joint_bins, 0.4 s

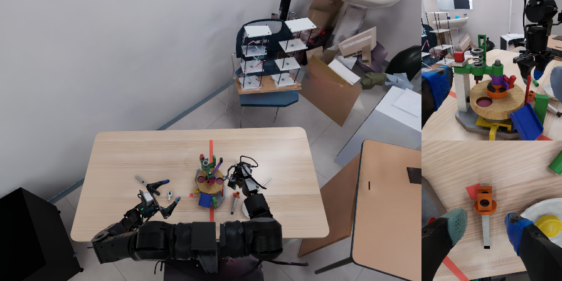R joints 26 11 -19 65 20 -34 -86, 294 -138 65, -3 1 -100, -34 -94 0, 37. L joints -4 -59 51 72 -24 -27 -71, 243 152 222, 54 -82 19, -84 -54 1, 83. Camera -131 -18 1224, 52 1 -86, -2 -100 -2

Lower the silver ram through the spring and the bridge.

128 128 128 128 128 128 128 100 128 128 128 128 128 128 128 229
